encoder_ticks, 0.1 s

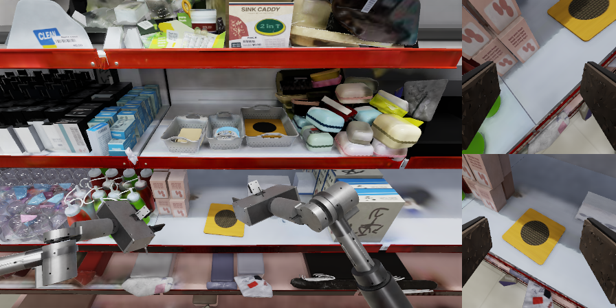R joints 119 -110 -101 -108 -1 74 8, 563 -46 264, 74 34 -58, 45 -89 5, 68. L joints 73 64 -43 -114 -1 50 -35, 559 256 163, 67 -33 -66, -63 -72 -28, 60. Torso joints 285. Base. Camera 77 1 746, 83 0 -55, 0 -100 0
3403,793,899,825,2038,2885,2143,68,2875,2781,1554,748,2034,2617,1645,60,285,0,0,2048

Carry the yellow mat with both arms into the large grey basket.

3370,818,882,867,2075,2836,2125,64,2814,2866,1547,823,1966,2649,1593,61,285,0,0,2048
